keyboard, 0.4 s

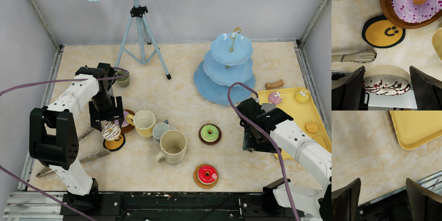R 301 879 340, 36 89 27, 92 -30 -26, 66. L -236 884 432, 1 100 -6, 98 0 21, 66. Camera 979, -3 87 49, 100 4 0

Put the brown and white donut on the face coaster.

R> d16 r8 w41 i11 e7 l5 L> x3
